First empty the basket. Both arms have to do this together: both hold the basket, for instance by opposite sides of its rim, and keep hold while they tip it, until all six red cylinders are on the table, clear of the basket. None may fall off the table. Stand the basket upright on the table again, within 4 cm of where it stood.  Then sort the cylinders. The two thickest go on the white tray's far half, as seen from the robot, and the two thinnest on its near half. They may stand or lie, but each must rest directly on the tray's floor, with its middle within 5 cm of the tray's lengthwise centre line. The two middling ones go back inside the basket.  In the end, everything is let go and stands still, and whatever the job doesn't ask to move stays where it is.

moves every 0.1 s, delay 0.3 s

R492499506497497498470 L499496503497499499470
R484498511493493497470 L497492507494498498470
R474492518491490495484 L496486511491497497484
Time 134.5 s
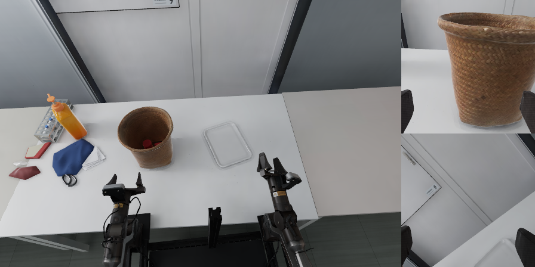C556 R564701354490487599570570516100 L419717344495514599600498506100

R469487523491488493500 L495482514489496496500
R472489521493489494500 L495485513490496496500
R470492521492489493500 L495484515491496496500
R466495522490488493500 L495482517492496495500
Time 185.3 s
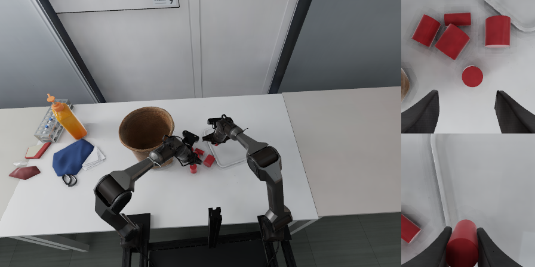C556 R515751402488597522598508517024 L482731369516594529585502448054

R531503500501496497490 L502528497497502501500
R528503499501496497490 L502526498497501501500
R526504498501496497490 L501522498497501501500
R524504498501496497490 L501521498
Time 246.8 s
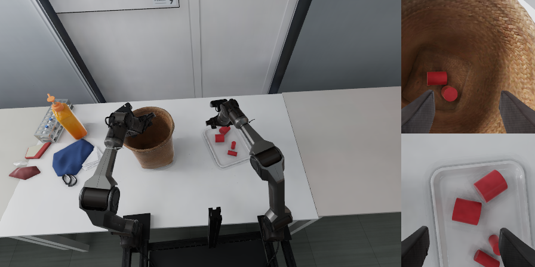C556 R519727413491594532597501522067 L433702393506586550583468545061

done
